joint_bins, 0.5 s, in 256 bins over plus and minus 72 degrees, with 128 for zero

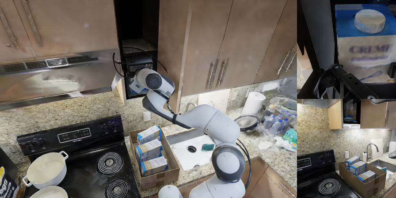R joints 91 -50 -57 -108 -85 138 -132, 661 70 756, 94 15 -31, 15 -99 -1, 67. Camera -253 157 1198, 81 -15 -57, -18 -98 -1

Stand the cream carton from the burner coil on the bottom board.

125 127 126 122 124 132 133 81
